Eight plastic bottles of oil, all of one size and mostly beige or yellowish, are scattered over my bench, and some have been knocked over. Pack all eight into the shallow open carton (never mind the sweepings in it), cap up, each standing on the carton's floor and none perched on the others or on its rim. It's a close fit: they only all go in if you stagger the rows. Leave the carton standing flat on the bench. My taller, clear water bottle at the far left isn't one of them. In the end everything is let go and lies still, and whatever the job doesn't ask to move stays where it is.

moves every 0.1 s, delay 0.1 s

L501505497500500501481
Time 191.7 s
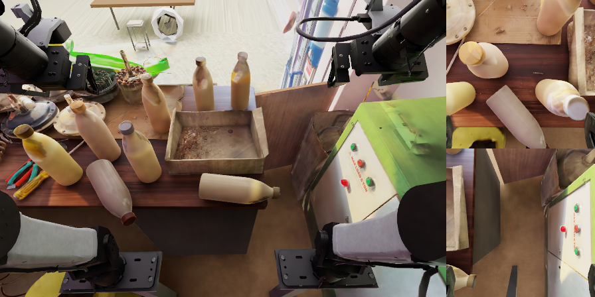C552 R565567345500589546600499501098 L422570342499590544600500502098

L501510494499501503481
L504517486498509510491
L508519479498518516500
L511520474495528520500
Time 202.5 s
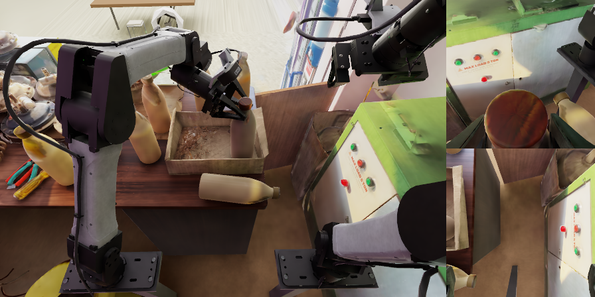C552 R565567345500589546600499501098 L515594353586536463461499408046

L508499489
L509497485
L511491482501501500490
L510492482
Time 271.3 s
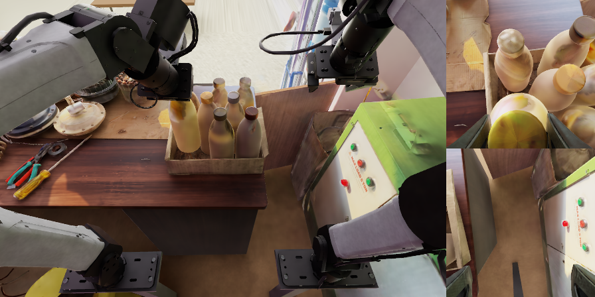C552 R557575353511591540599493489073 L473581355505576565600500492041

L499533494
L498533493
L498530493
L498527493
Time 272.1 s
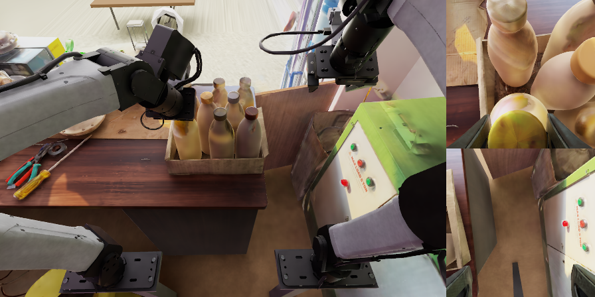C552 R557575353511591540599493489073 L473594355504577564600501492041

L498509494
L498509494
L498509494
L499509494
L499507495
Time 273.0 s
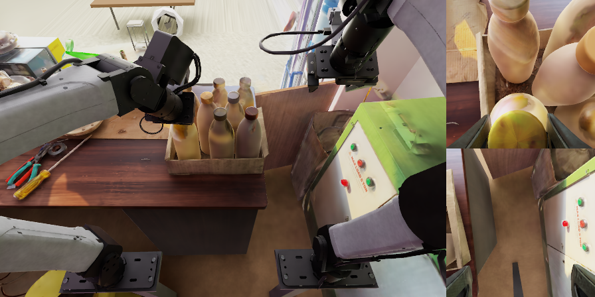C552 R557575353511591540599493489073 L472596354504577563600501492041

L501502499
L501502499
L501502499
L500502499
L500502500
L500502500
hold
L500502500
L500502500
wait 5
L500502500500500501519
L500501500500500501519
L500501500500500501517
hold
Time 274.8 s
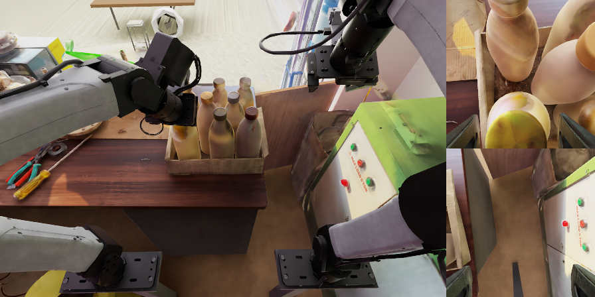C552 R557575353511591540599493489073 L472596353505578563600500492059

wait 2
L500489500501499500500
L500479500502499499500
L499463497503499499500
L499449496504498498500
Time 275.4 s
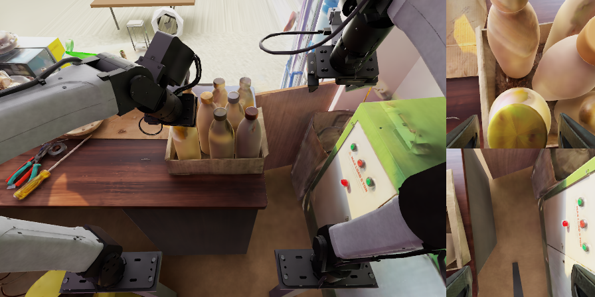C552 R557575353511591540599493489073 L472595352504579561600501492059

L499443493504498498500
L500441493504498498500
L500451494504499498500
L500462497503499499500
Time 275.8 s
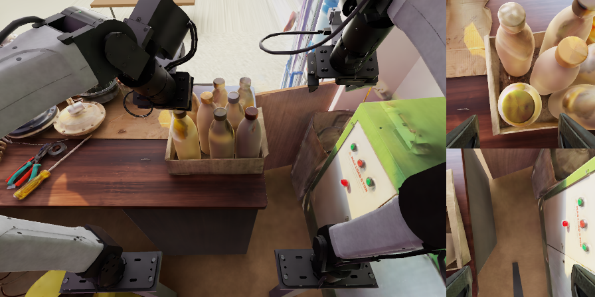C552 R557575353511591540599493489073 L472580349504579561600501492059

L499476497
L500482499
L499487500
L499490501
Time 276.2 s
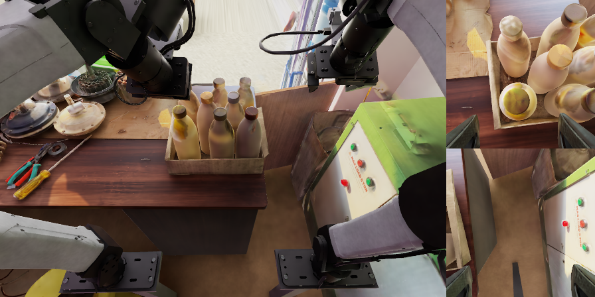C552 R557575353511591540599493489073 L472573347505579561600501491059

L498492501
L498492501
L498492501
L498492501
L499493501
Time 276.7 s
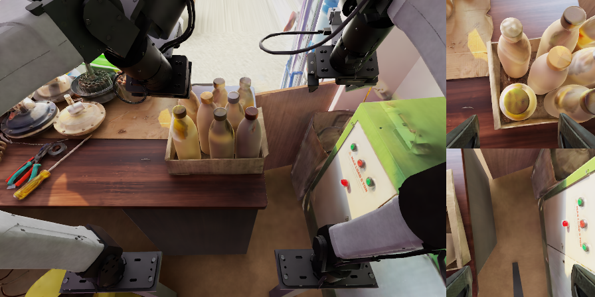C552 R557575353511591540599493489073 L472572347505578562600501492059

L499496501
L499498500
hold
hold
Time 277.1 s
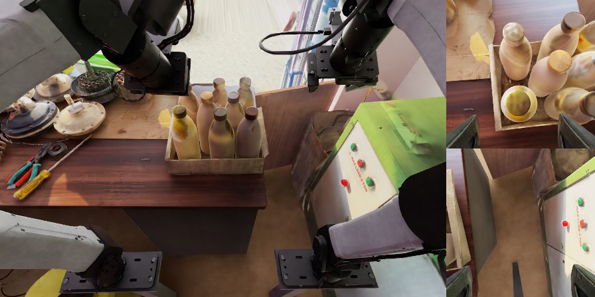C552 R557575353511591540599493489073 L472571347504578563600501493059

hold
hold
hold
hold
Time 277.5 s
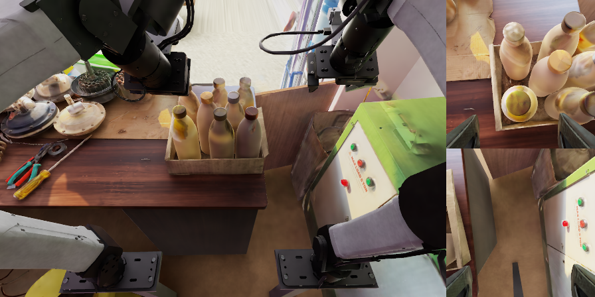C552 R557575353511591540599493489073 L472571347504578563600501493059

hold
hold
hold
hold
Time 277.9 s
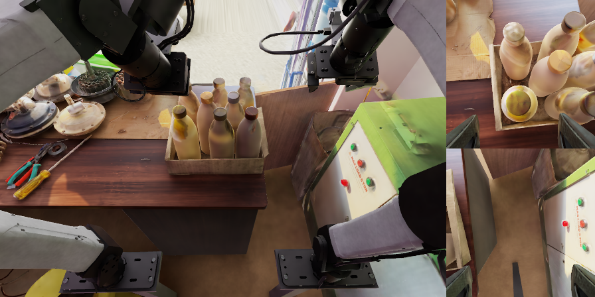C552 R557575353511591540599493489073 L472571347504578563600501493059

hold
hold
hold
hold
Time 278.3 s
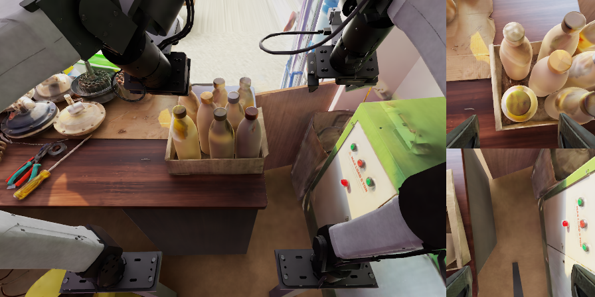C552 R557575353511591540599493489073 L472571347504578563600501493059

done
